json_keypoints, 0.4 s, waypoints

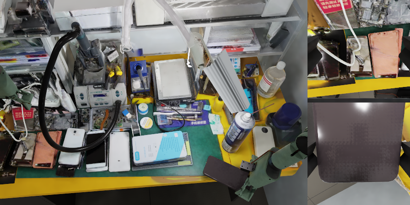R 286 -318 40, -1 19 -98, 93 -37 -8, 75. L 415 453 177, 2 0 -100, 4 -100 0, 75. Camera 12 -50 941, 52 6 -85, 11 -99 0
{"right": {"points": [287.9, -340.1, 158.0, 242.2, -299.9, 44.2, 330.4, -335.2, 36.2]}, "left": {"points": [413.1, 453.0, 296.8, 417.0, 405.2, 176.9, 413.5, 500.6, 176.8]}}

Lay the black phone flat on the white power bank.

{"right": {"points": [279.9, -465.3, 156.0, 258.3, -408.1, 44.1, 322.5, -465.1, 35.9]}, "left": {"points": [413.0, 453.1, 296.8, 417.0, 405.2, 176.9, 413.5, 500.6, 176.7]}}
